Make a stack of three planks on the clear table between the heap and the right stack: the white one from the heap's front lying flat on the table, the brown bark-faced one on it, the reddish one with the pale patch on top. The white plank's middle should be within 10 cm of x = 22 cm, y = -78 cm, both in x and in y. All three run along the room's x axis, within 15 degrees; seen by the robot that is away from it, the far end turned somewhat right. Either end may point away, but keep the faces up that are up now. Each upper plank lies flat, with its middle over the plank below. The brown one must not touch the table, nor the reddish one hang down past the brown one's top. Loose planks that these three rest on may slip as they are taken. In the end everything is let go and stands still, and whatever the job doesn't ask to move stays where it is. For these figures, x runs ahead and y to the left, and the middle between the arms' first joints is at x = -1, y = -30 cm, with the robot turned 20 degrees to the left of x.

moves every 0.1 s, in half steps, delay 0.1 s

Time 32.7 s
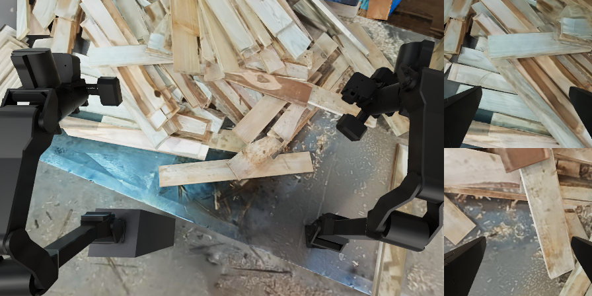C572 R580659332481594529549483586085 L421638335501567574600501497086

R379558586507440505500
R421536549504462502500
R467514520503486500500
R494502505
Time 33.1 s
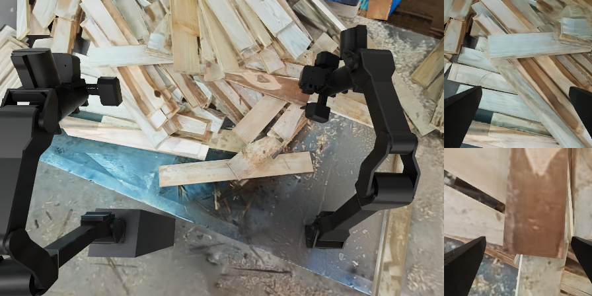C572 R563668343471592525522481596085 L421638335501567574600501497086

hold
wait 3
R500502503
R500504503
R499506506
